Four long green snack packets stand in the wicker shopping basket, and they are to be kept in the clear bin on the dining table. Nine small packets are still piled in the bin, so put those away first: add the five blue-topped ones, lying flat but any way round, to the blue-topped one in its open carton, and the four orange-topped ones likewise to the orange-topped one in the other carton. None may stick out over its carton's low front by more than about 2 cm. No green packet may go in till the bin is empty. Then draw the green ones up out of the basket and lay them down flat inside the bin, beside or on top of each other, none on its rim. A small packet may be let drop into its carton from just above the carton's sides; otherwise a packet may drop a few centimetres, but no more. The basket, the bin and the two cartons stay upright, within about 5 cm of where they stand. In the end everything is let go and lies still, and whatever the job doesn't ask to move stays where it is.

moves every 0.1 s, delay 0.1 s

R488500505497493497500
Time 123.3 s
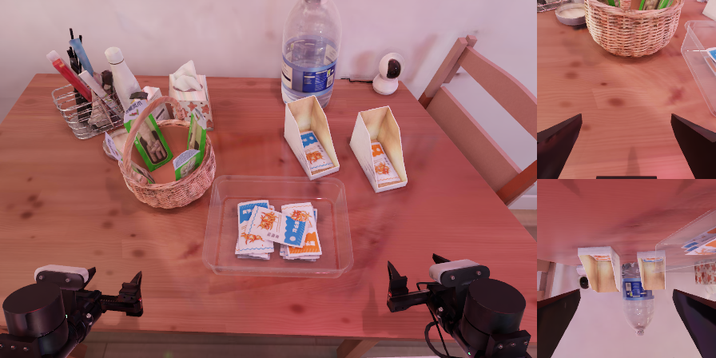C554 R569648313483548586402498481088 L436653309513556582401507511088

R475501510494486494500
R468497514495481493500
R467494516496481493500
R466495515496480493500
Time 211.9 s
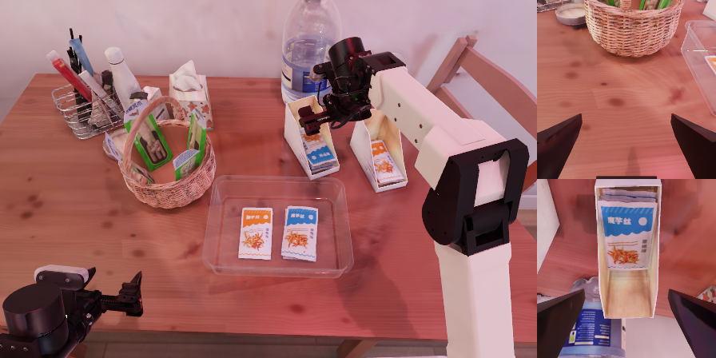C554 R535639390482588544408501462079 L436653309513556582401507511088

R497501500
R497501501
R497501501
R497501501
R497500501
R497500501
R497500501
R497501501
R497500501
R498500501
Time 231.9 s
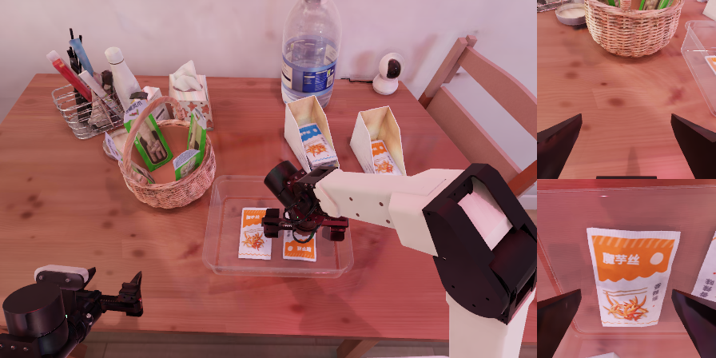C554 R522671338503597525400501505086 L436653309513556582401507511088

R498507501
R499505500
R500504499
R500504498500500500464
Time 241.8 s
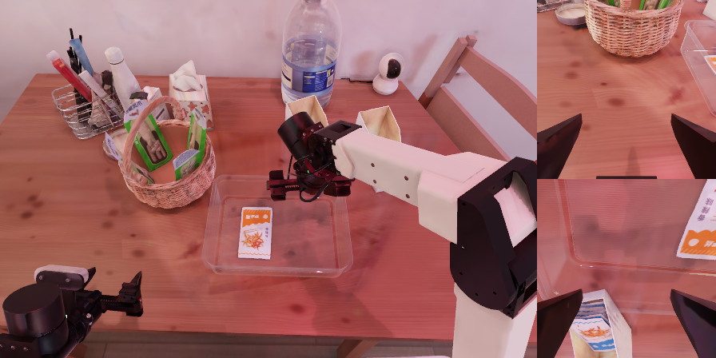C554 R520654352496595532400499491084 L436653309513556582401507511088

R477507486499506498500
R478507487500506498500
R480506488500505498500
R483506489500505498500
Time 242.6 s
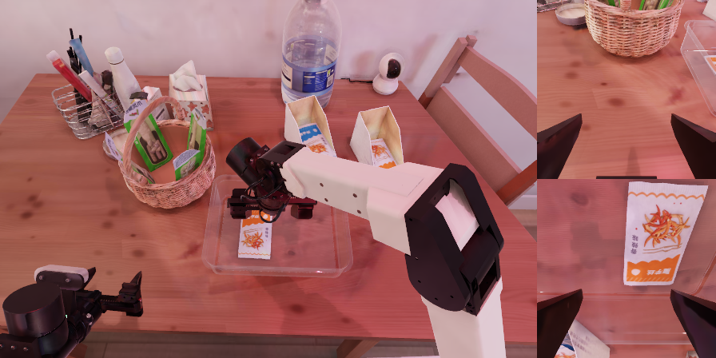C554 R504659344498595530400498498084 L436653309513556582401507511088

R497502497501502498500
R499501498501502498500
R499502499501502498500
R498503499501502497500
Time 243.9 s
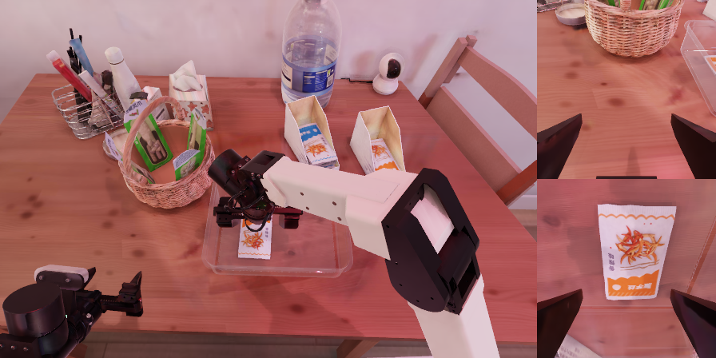C554 R499662341499596529400499500084 L436653309513556582401507511088

R504500501
R502500500
hold
hold
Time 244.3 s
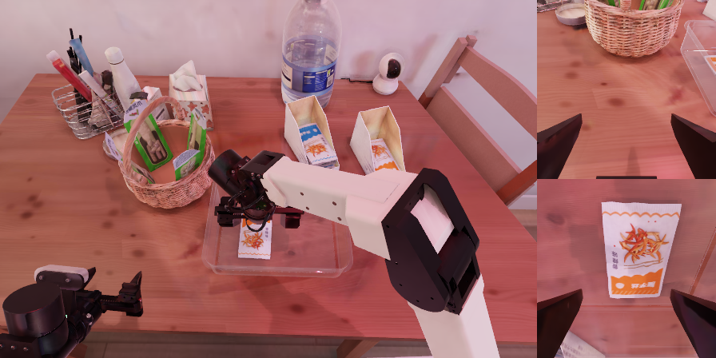C554 R499662341500595530400500501084 L436653309513556582401507511088

R497508498
R492516495
R492521494
R493520497
R496517501
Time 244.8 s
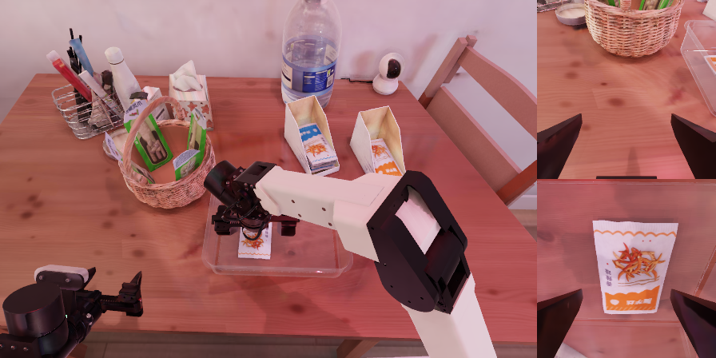C554 R498667339502596529400501501084 L436653309513556582401507511088

R498517501
R499512501
R499507501
R499504500
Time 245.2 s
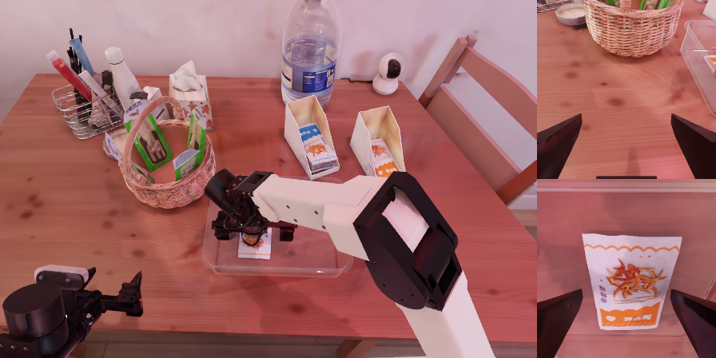C554 R497672339501595530400501501084 L436653309513556582401507511088

R500504499
R501504499500500500466
R501505499499500500466
R501504498499500499480
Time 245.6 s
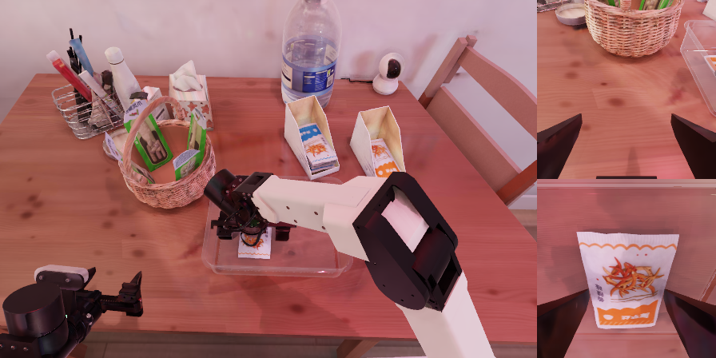C554 R497672340500595531400500501070 L436653309513556582401507511088

R501504498499500499482
R501495498499500499482
R501486498499500500482
R505468500
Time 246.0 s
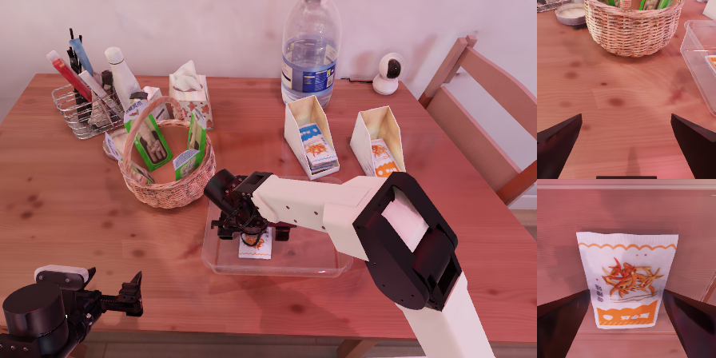C554 R497672339501595531400501502069 L436653309513556582401507511088

R507453502
R509448502
R510452500
R507472499
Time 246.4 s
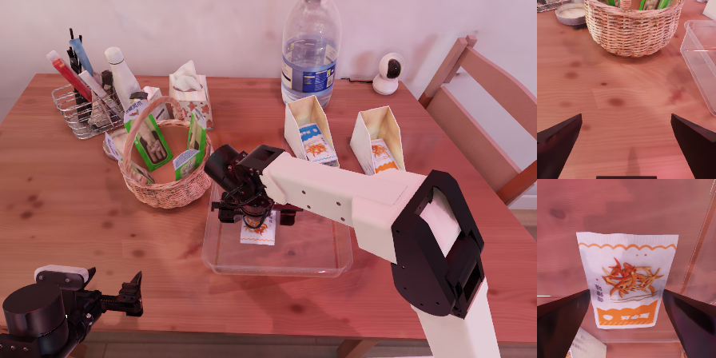C554 R499655341500595532400500503069 L436653309513556582401507511088

R504490498
R502500498
hold
hold
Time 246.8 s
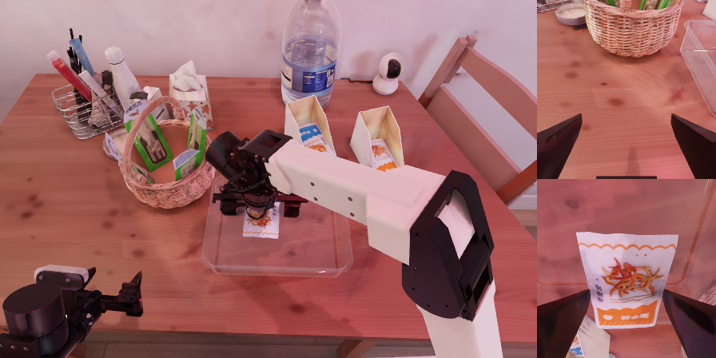C554 R500650341501595531400500502069 L436653309513556582401507511088

R512498506499498500490
R524497513500497500490
R530495518502496500490
R529494519503495501490
R527494517502494501490
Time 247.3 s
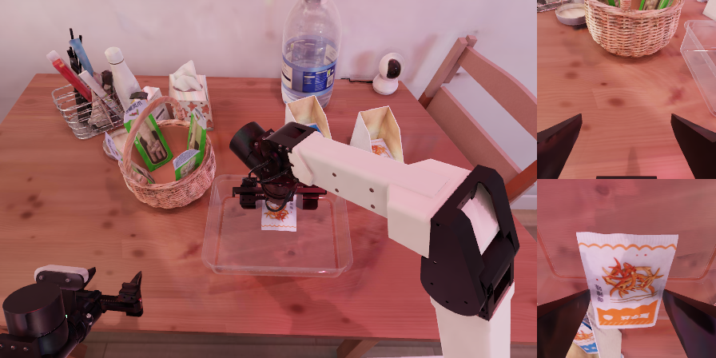C554 R511649345502595531400502500069 L436653309513556582401507511088

R527494518502495502490
R528494518502495502490
R527494518502495501490
R527493518503494501490
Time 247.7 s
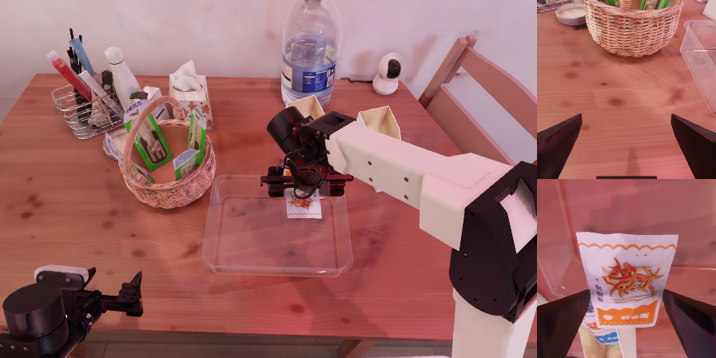C554 R523647351499595532400501496069 L436653309513556582401507511088

R527494518503494501490
R527494519503495501490
R527494519502495502490
R528494518502494502490
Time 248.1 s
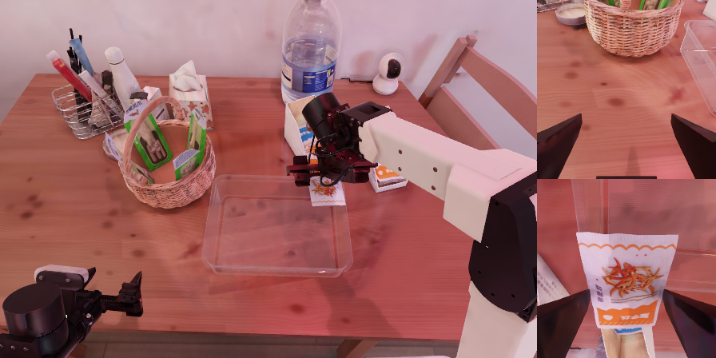C554 R534646357498594534400501492069 L436653309513556582401507511088

R528493518503494501490
R527493518503494501490
R526493519503494501490
R527493519503495502490
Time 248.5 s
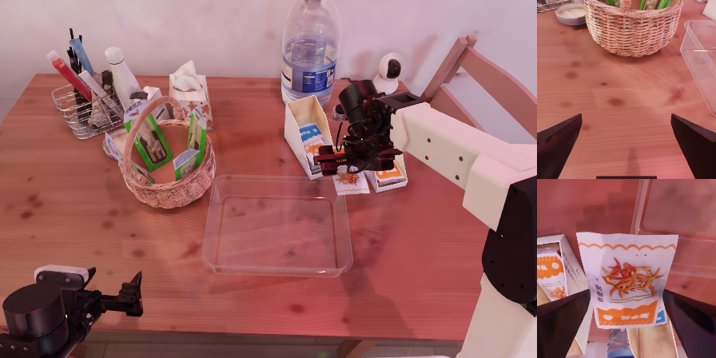C554 R547644364496593535401501487069 L436653309513556582401507511088

R526493520503495502490
R525494520503494501490
R523494519503494501490
R521494518502495502490
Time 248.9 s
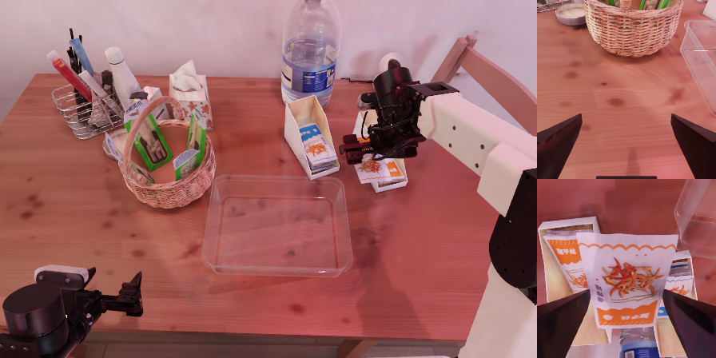C554 R559643370494593537401500483069 L436653309513556582401507511088

R519495518502495502490
R517496517502495501490
R516497516502495501490
R513497516502496501490
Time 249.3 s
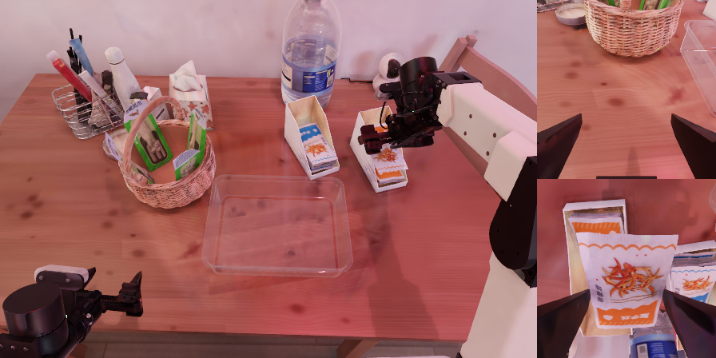C554 R567642376492592539402500479069 L436653309513556582401507511088

R511498516502496502490
R508499516501496502490
R506499516501496502490
R503500515501497501490
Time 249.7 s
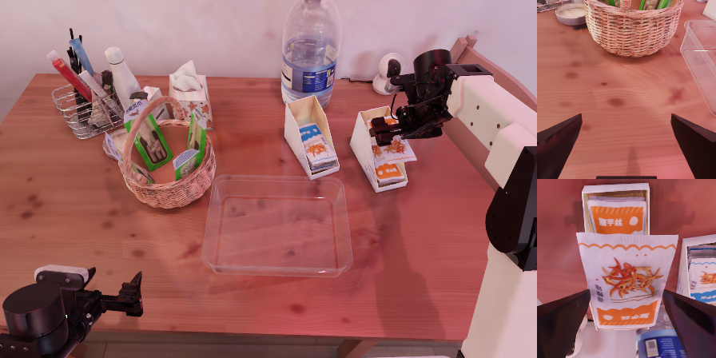C554 R573641382491591540403500477069 L436653309513556582401507511088

R501501515502497501490
R499504511501498502490
R497508506
R496511504
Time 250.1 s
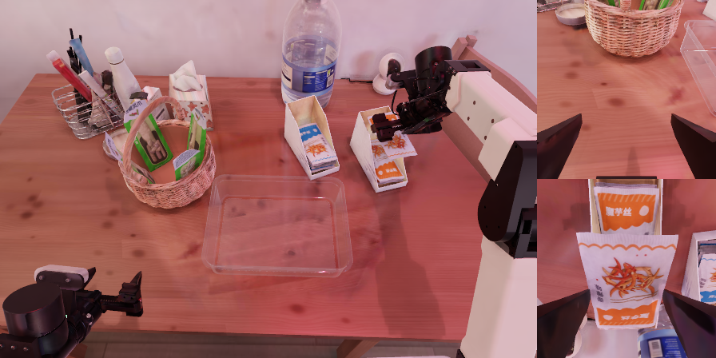C554 R574643386490591539403500475069 L436653309513556582401507511088

R497513504
R497513503
R497511503
R497505504502498501514
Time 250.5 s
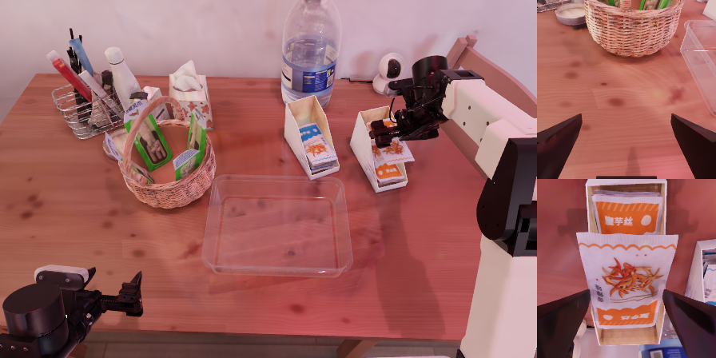C554 R574648386490592539403500475069 L436653309513556582401507511088

R497501504502498501511
R496499503502499501508
R496500502
R498493497
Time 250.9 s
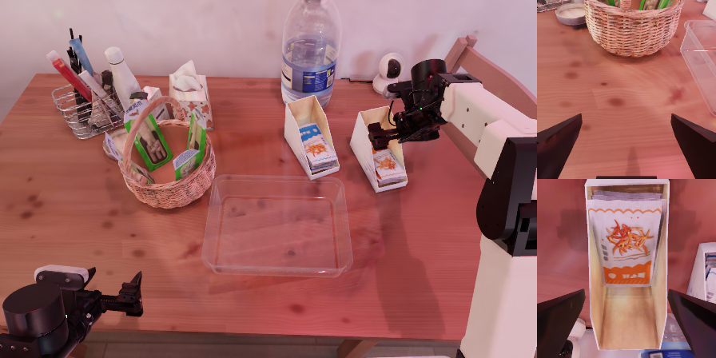C554 R574650386490591540403500474079 L436653309513556582401507511088

R500486493
R502474487
R504467481
R501478487
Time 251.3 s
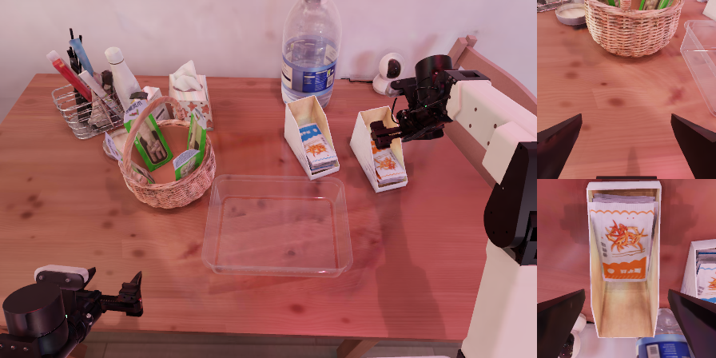C554 R574643383490591541403501474079 L436653309513556582401507511088

R499492495
R498501499
R497501500
R497500500
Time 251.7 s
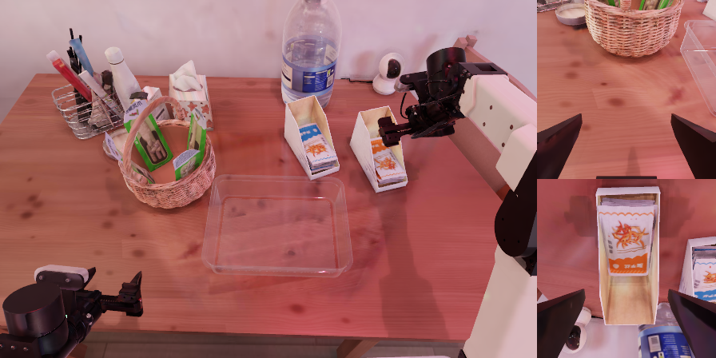C554 R576639380490591541403501475079 L436653309513556582401507511088

R497499501
R497499501
R497499501
R497499501
R497499501
R498499501
R498500501
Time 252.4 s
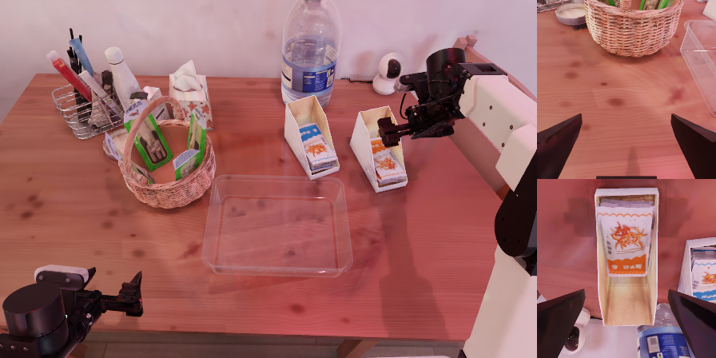C554 R576639380490591540403500475079 L436653309513556582401507511088

R498500501
R498499501
R498499502
R499499501
R499499501
R498499502
R499499502
R499499501
R499499501
R499499501
R499499501
R499499501
R499499502
R485499496504497504500
R472498490508495506500
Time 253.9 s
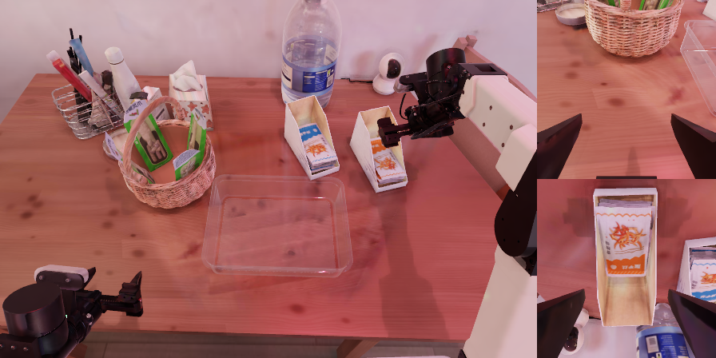C554 R575640380489591541403499474079 L436653309513556582401507511088

R462496490511493507500
R461494493513494508500
R462495494513494508500
R462494494513495508500
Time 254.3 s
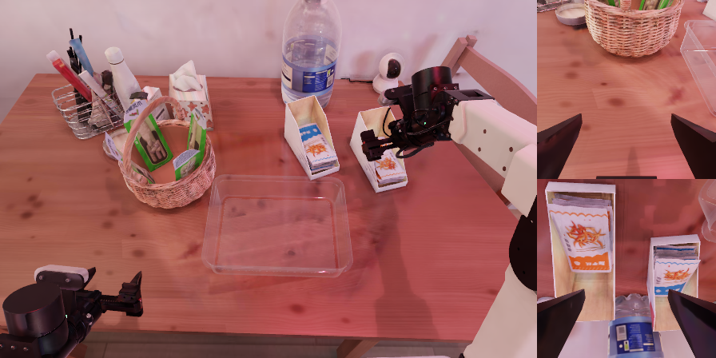C554 R562640374478584549406496465079 L436653309513556582401507511088

R461493495513494508505
R462493495512494508505
R462494495512495508500
R462494494512495508500
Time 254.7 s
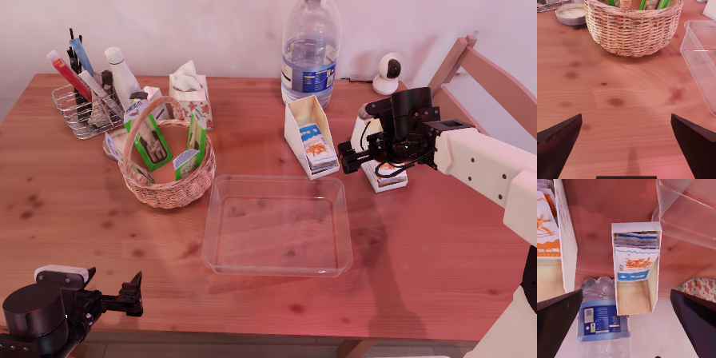C554 R548640370467575558410493457083 L436653309513556582401507511088

R461493494512495509500
R462492495512494509500
R461492494513494509500
R462492494513495508500
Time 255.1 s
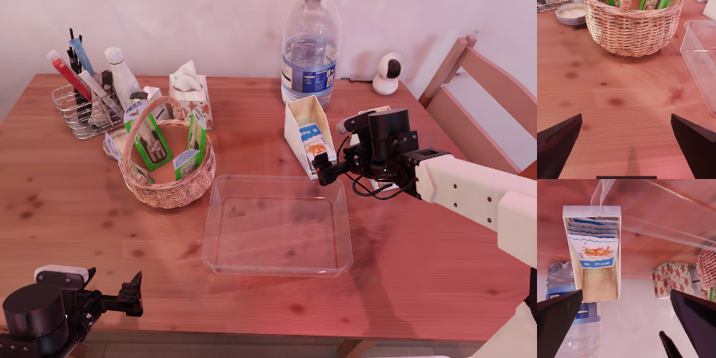C554 R534639366455563564415491449083 L436653309513556582401507511088

R462491494513495508500
R463491494513495508500
R464493494512495508500
R464493493512495508500
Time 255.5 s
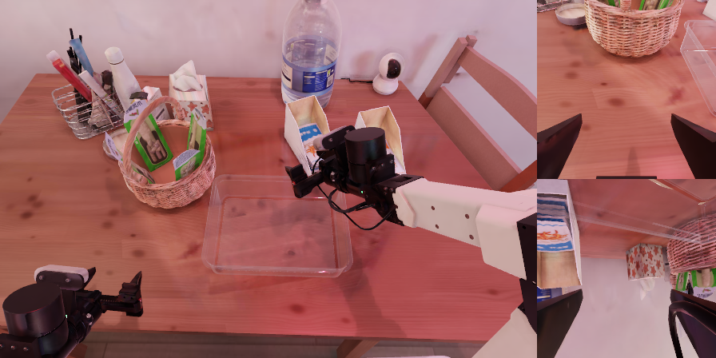C554 R519639362445549567420492440083 L436653309513556582401507511088

R464493492512496509500
R464493491512496509500
R464492491512495509500
R465492491512495508500
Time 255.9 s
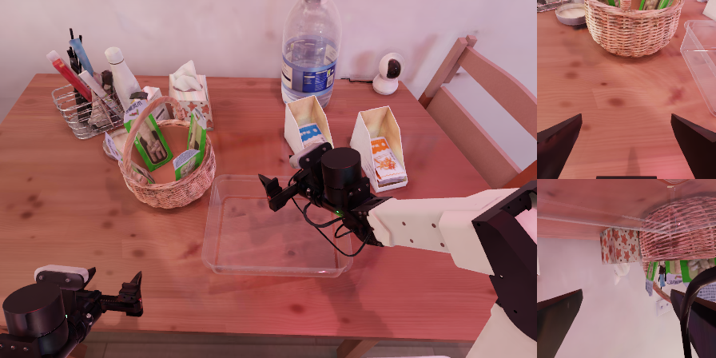C554 R505638358435534568426493433083 L436653309513556582401507511088

R465493490512495508500
R466493489512496508500
R467493490511496508500
R469493491511496508500
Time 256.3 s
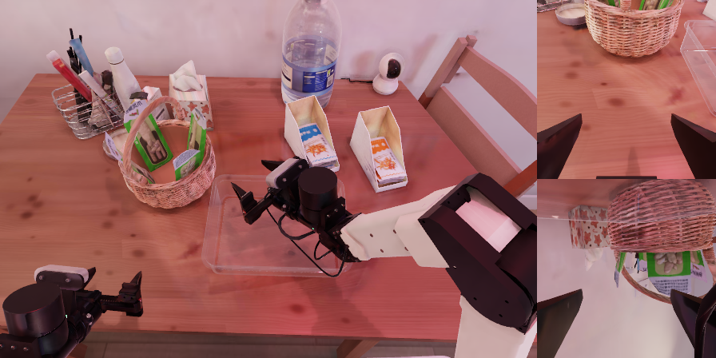C554 R492638353427520566432496427083 L436653309513556582401507511088

R481492496508498506500
R484493498507498505500
R483493500507498505500
R482496498506498504500
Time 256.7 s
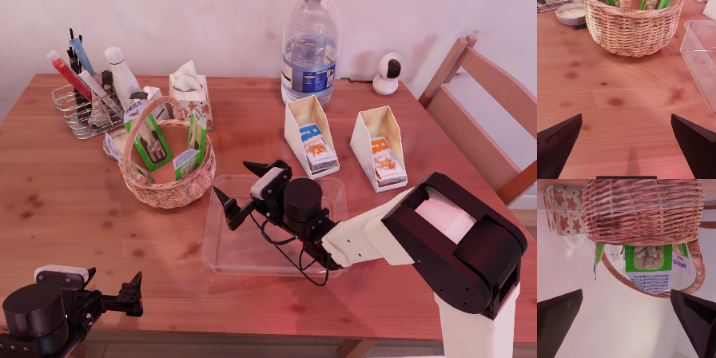C554 R483637351424509564436498423083 L436653309513556582401507511088

R486496499505498503500
R489496501503499502500
R491497502
R492498502
